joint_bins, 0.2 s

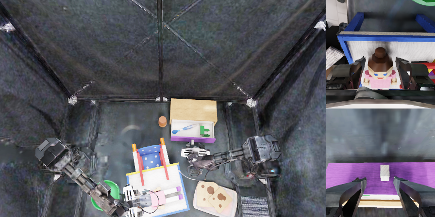R joints 6 2 40 -45 64 -54, 116 -194 71, 64 -7 -77, 8 100 -2, 42. L joints -37 5 8 23 64 -60, -201 84 174, 12 -39 -91, 97 25 2, 64. Camera -231 -23 1260, 43 1 -90, 2 -100 0

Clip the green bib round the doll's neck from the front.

124 107 125 150 146 139 247 104 114 157 181 116 74 253
